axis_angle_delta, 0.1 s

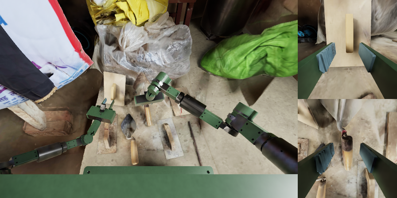R 636 11 144, 38 11 -92, 23 -97 -2, 54. L 683 263 98, 97 -21 -14, -22 -97 -5, 48. Base. Camera 142 -1 875, 58 0 -81, 0 -100 0

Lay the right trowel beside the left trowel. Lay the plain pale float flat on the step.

right position: 0.6 -0.4 -1.1; rotation: -0.84 -0.48 0.27 0.7; gripper: 5.4
left position: 1.1 -0.5 -0.2; rotation: -0.36 0.93 -0.10 0.5; gripper: 4.6
base: 0.0 0.0 0.0
